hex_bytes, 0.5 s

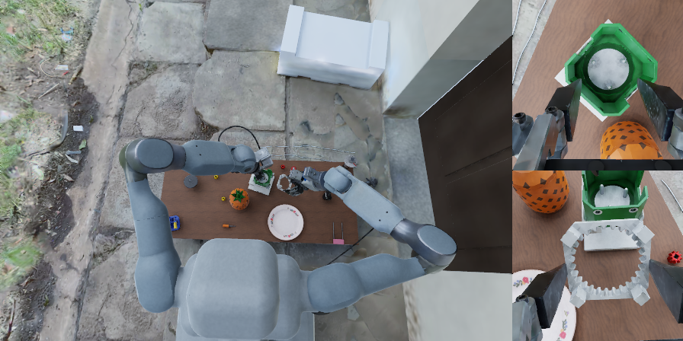R 131 1210 335, -54 82 18, 32 0 95, 70. L 18 1212 383, 23 97 12, 43 0 -90, 48. Camera 1529, 0 95 31, 100 0 0

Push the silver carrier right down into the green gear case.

8A682C8888066977FF6FB72B79E7BB780A6D890743
